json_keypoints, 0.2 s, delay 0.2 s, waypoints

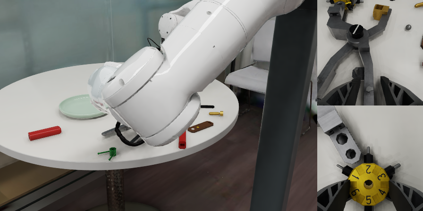R 451 -133 18, 8 23 -97, 94 -35 -1, 52. L 352 69 20, 12 -69 -71, -98 -17 0, 28. Camera -180 770 465, 53 -75 -39, -82 -58 0
{"right": {"points": [441.6, -160.6, 134.3, 417.7, -119.9, 18.2, 485.2, -145.3, 17.8]}, "left": {"points": [337.8, 152.1, 105.1, 328.7, 64.8, 19.9, 375.6, 73.2, 19.7]}}

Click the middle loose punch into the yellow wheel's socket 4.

{"right": {"points": [441.6, -160.1, 135.0, 437.0, -126.5, 18.8, 466.3, -137.4, 18.7]}, "left": {"points": [339.8, 146.4, 101.1, 330.7, 59.3, 15.5, 378.4, 67.7, 15.7]}}
